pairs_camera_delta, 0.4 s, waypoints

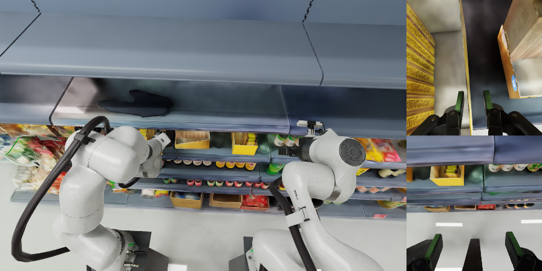R 368 70 853, -1 8 100, 100 4 1, 85. L -244 46 1252, 3 -8 100, 100 7 -3, 28. Camera 1133, 1 -55 -83

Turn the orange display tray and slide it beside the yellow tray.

L: position x=+55 y=+18 z=-29 rotation rx=-0.2 ry=+5.8 rz=+19.7 grip=+33
